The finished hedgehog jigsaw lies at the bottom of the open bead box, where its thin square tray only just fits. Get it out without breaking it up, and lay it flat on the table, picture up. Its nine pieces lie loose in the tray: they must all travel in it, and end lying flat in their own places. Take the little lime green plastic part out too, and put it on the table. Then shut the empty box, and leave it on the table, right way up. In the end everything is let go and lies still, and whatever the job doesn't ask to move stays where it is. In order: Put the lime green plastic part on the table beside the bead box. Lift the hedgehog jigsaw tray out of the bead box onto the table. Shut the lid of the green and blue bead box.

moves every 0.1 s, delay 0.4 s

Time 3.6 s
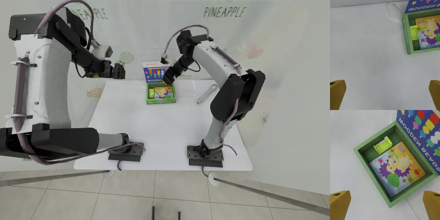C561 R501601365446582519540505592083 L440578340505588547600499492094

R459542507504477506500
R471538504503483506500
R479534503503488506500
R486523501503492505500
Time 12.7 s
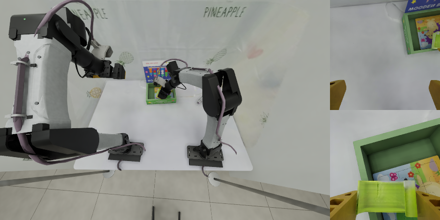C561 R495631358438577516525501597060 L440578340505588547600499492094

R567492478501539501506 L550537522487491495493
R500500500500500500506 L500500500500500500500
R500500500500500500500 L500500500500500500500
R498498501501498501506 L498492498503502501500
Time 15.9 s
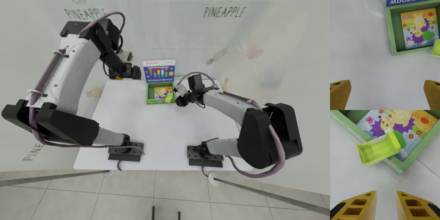C561 R523630343455579542570502571020 L457588347510593536599493491082

R503495500
R503496501501501501506
R502498501
R502499501500501500506
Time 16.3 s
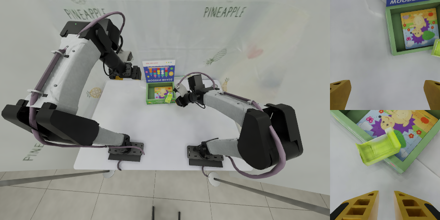C561 R524630342455579543570501571014 L457588347510593536599493491082

hold
R500499500500501500506
hold
R501499500500501500506
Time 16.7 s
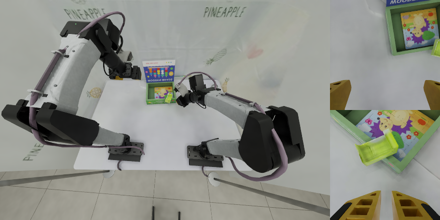C561 R524629342455578544571501571009 L457588347510593536599493491082

hold
R500499500500500500506
hold
R501500500500501500506
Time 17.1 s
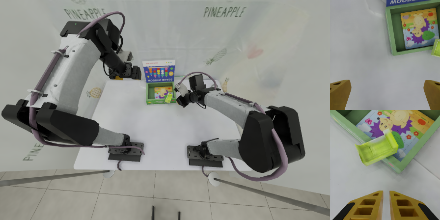C561 R524629342455578544571501571005 L457588347510593536599493491082

R501499500
R500500500500500500506
hold
R498499502499498500514
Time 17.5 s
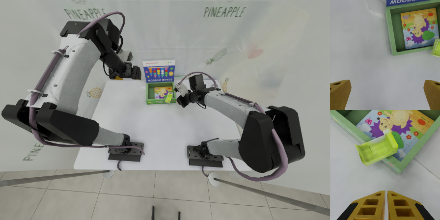C561 R524629342455578544571501571000 L457588347510593536599493491082

R496499504499496499511
R490498508499491499526
R485496513499486498519
R479493517500480498534
R476492518500477498525
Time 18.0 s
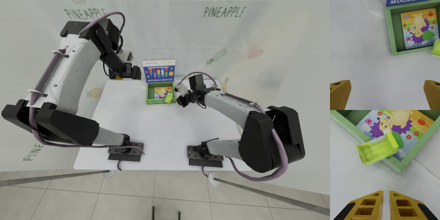C561 R524629342455578543571501571009 L457588347510593536599493491082

R475493517501476498533
R476493516501477499522
R478494512502480499519
R480494509502483500509
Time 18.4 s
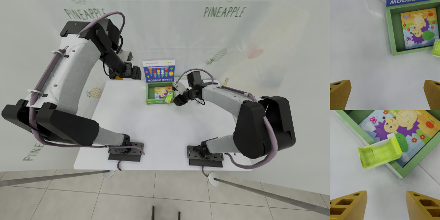C561 R522630345453581535562502578049 L457588347510593536599493491082

R485496505502488501500
R489497503501492501500
R491498502500495501500
R491497502500496501500
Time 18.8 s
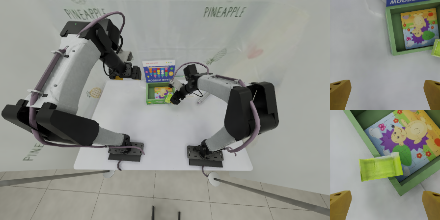C561 R517629350450583525548502588083 L457588347510593536599493491082

R491498502500496501500
R491498502500496501500
R491498502500496501500
R491498502500496501500
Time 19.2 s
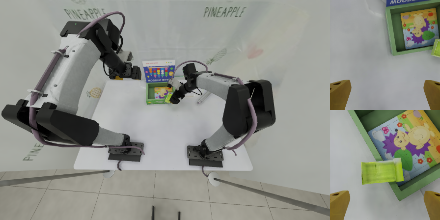C561 R516628351449583524543500590085 L457588347510593536599493491082

R491498502500496501500
R491498502499497501500
R491498502499497501500
R492498502499497501500
R492498501500497501500
R492498501500497501500
R492499501499497501500
R492498501499497501500
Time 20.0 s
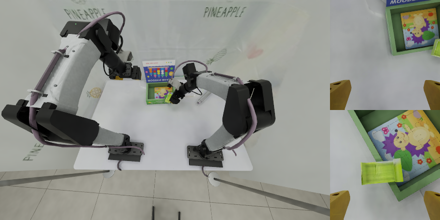C561 R516628351449583524542500591085 L457588347510593536599493491082

R492498501500497501500
R491498502500497501500
R491498501500497501500
R492498502500497501500
R492498502500497501500
R492498502500497501500
R492498502500497501500
R492498502500497501500
R493499501500497501500
R496500500
R498500500
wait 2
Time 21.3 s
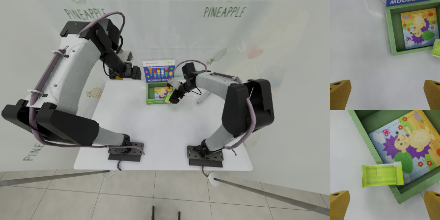C561 R515628351448582523541500591085 L457588347510593536599493491082

R497501501
R495502501
R492506501499499500500
R490509502
R489514504500499500500
R489517505
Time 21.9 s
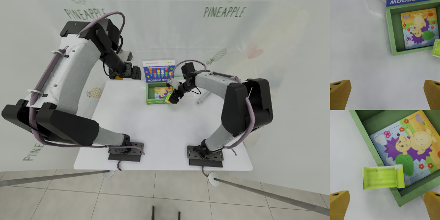C561 R514628351448582522540501592085 L457588347510593536599493491082

R493519503
R497521500
R501519497
R503520493496502499500
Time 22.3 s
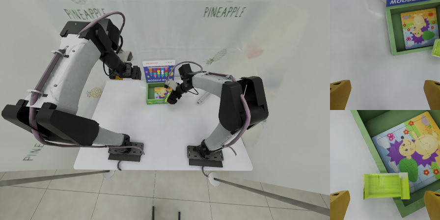C561 R510631352447582521537500593085 L457588347510593536599493491082

R503517493496502499500
R503513493497501499500
R503511493497501499495
R503510494497502499495
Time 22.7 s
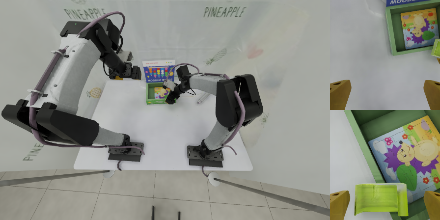C561 R508634354446581522536499593085 L457588347510593536599493491082

R503510494497502499490
R503510494497502499490
R503510494497501499490
R503510494497501499490
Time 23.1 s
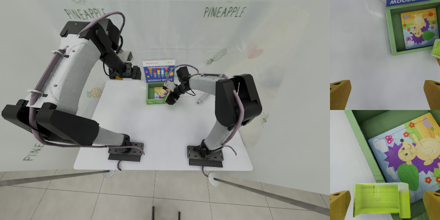C561 R508635354446581522536499593082 L457588347510593536599493491082

R502509495498501499490
R502508495498501499490
R502507495498501499490
R502506496498501499490
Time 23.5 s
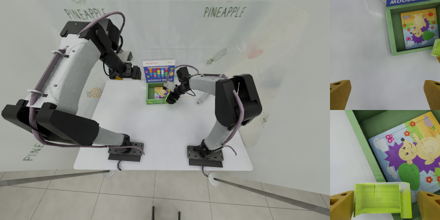C561 R508636353446581521536499593067 L457588347510593536599493491082

R502506496498501499495
R502507496498501499495
R502507496498502499495
R502507496498502499505
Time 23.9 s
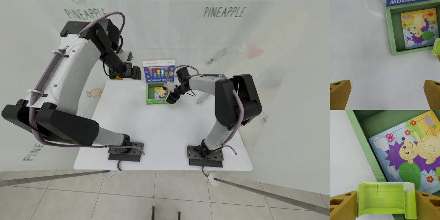C561 R509636353446582521536499593060 L457588347510593536599493491082

R502506496
R502506496
R502506496
R503506496
R503506496
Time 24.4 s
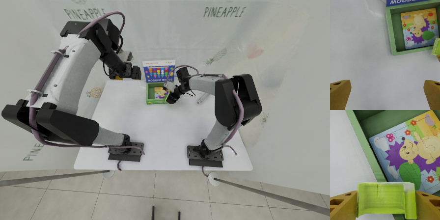C561 R508636353446582521536500593060 L457588347510593536599493491082

R502505497
R502504497
R502504498
R502504498
R502504498
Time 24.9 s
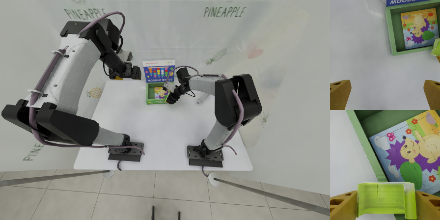C561 R509637353446582521537500593060 L457588347510593536599493491082

R502504498
R502504498
R502504498
R502503498
R502503498
R502503498
R502503498
R502503498
R502503498
R502498498
R502492498
R503483498
R503472499
R512469498502508500500
R519467499505515501500
R534474492505525501500 L505504503497499499500
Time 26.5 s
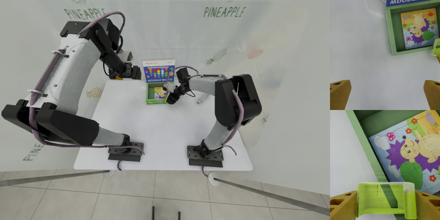C561 R509637352447582520537502593060 L457588347510593536599493491082

R544484487504532501500 L510509507495499499500
R554492485502538501500 L522519516490497498495
R557495486502541500500 L531527524486496497495
R551500489502538500500 L539538530483494496494
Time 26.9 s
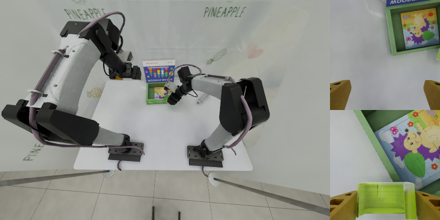C561 R512632348450583522544503590060 L457588347510593536599493491082

R545505493502533500500 L542546532481492496500
R531513498502523501500 L544555531481491495494
R520518502502515501500 L544561530481491495500
R511522504502509500500 L537561525485491495500
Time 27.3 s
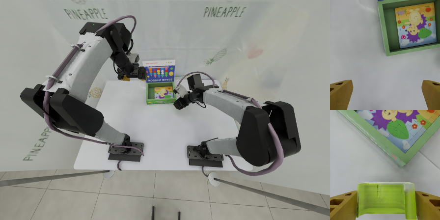C561 R529632339463583541575501566060 L466596352511596524599491493076

R508525504501505500500 L532559522488492495500
R507527502499504499500 L520548512492494496500
R506526502 L512542505495496497500
R506518503 L505532499496498498500
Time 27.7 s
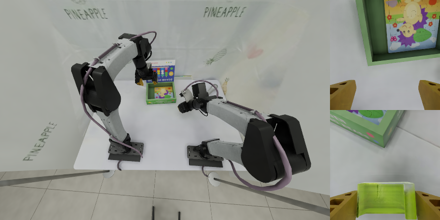C561 R535638338470582548585501553060 L478614361511599506599489500070

R506512503 L502528495495499499500
R505504504 L502520496495499499500
R506504502 L502516496495499500500
R506504501 L502513497495499500500
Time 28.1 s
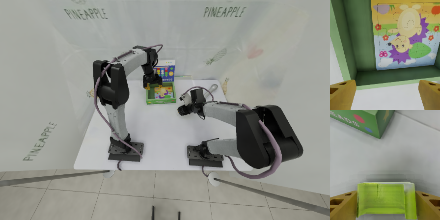C561 R535649337471583548586501550060 L484629366514599503599485506070

R506504501 L501513497496500500500
R506504500 L501512497496500500500
R506504500 L501512497496500500500
R506504500 L501512497496500500500
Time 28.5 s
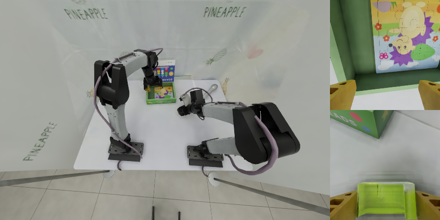C561 R535649338471582549586500550060 L484631366515599502599485506070

R506504500 L501512497496500500500
R506504500 L501512497496500500500
R506504500 L501510497496500499500
R506504500 L501507498
R506504500 L501502499
R506504500
R506504500
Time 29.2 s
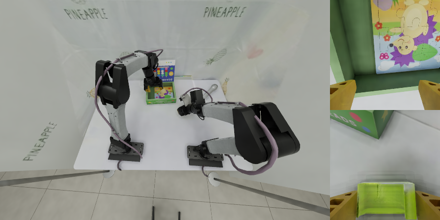C561 R535649338471582549586500550060 L484633365514599500599486507070

R506504500
R506504500499501499514
R506504500499501499514
R505503500499501499509
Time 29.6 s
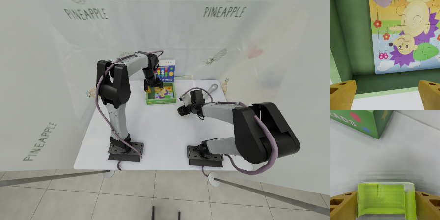C561 R535649338471582549586500550060 L485634365515599499599485507070

R504497504
R503496505
R503496505
R503495505502501500513
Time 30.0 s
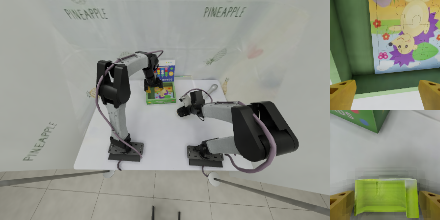C561 R536651337471583548587501550073 L485634365516599499599485507070

R503494505502501500513
R503484505502501500506
R503474505
R502459510504501501500
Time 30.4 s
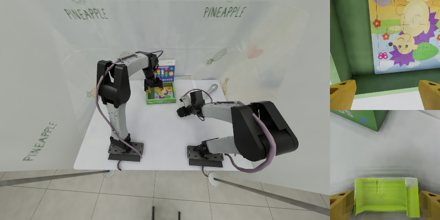C561 R536651337471583547587501550080 L485634365516599498599485507070

R500444520507501502500
R497444530504502506495
R496451535499503511495
R492467541490504517490
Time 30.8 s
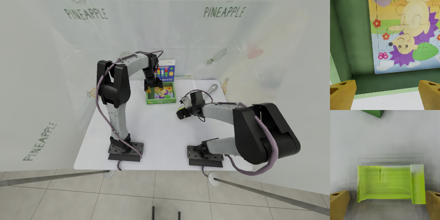C561 R537650333473587542587503550086 L485634365516599498599485507070

R489482543483505522490
R485489547477505527490
R483488550475506531490
R482487554476507533490
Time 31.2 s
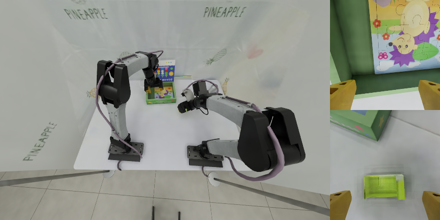C561 R537639339471587539588509547079 L485634365516599498599485507070

R482487554477507533490
R483491549480507531490
R484496545484506529490
R486499535490505523490 L501504501
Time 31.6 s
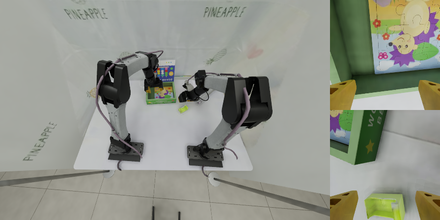C561 R535642353451586510585545527062 L485634365516599498599485507070

R487501527495504517490 L502508501
R485498518499503512490 L503516502
R484496513502502508490 L504522501
R481494510503502506490 L505527499
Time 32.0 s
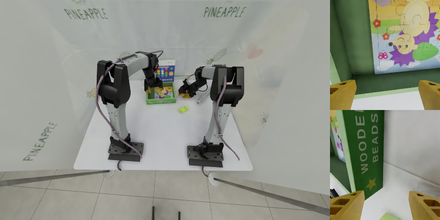C561 R531647365431572493572570507046 L485634365516599498599485507070

R479494507503501505490 L505528497
R480495501500500505490 L506523497
R483493501500500504490 L506518496
R489492503501500504490 L505511496
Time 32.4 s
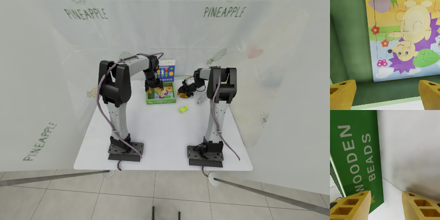C561 R529649368426567493567574503033 L485638367516599500598484507070

R492492503501500504490 L503507496
R494491503502500504492 L503504496
R494491503502500504494 L503504496
R494491503502500504495 L503504496
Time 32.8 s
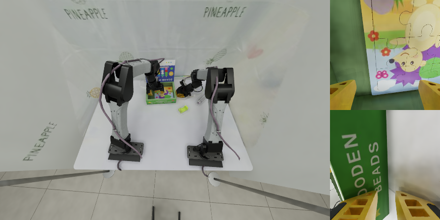C561 R524651368426567493567574502015 L486645367516599499599484507070

R494491503502499504500 L502504496
R494490503503499504500 L503503497
R494490503503499504500 L503503497
R494490503503499504500 L503503497
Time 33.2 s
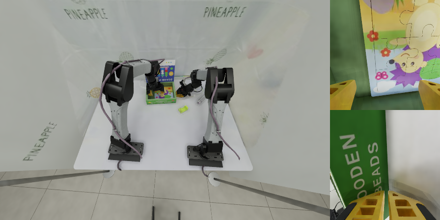C561 R524651368426567493567574501001 L486645367516599499599484507070

R494490504503499504500 L503503497
R494490504503499504500 L503503497
R494490504503499504500 L503503497
R494490504503499504500 L503503497
R494490504503499504500 L502503497
R495490504503499503500 L501502498
R497492504503499502500 L500501499
R498493504503499502500
R499493504503500501500
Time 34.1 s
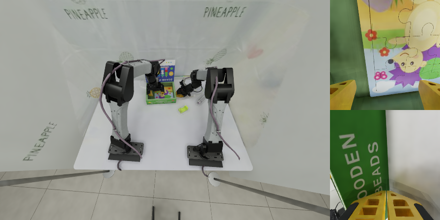C561 R524651368425566493566575501000 L487646366516599499599485507070

R499494504503499501500
R500494504
R500494503
R500494504
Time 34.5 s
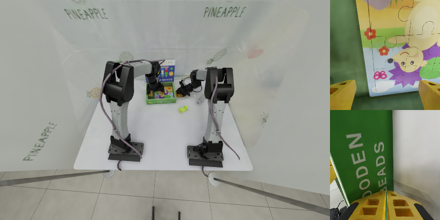C561 R523650368424565493565576501000 L487646366516599498599485507070

R500494504
R500494504
R500494504
R500494504 L500503500
R500495504 L500506500
R500495504 L500508499
R500494504 L500508499
R500495504 L500509499
R500494504 L500509500
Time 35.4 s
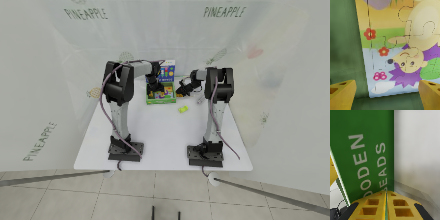C561 R523650368424564493564576501000 L487646366516599499599484507070

R500495504 L500509499
R500495504 L499509499
R500495504 L499508499
R500495504 L499508499
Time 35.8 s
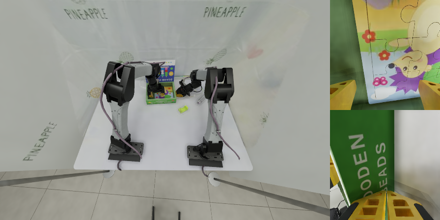C561 R523650368424564493564577501000 L487649366516599499599484507070

R500495504 L500500500
R500494504
R500495504 L500499500
R500495504 L500498500
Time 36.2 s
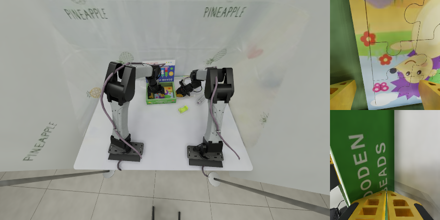C561 R523650368424564493564577501000 L487651366516599499599484507070

R500495504 L500497500
R500495504 L500496501
R500495504 L500495501
R500495504 L500494502
R500496503 L500494502
R500497501 L500494502
L500494502
L500494502
L501494505
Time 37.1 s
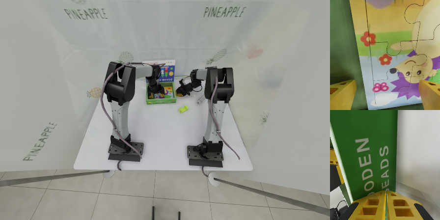C561 R523649369424564494564577503000 L487651366516599499599484507070

L502495506
L501495505
L501496504
L501497504
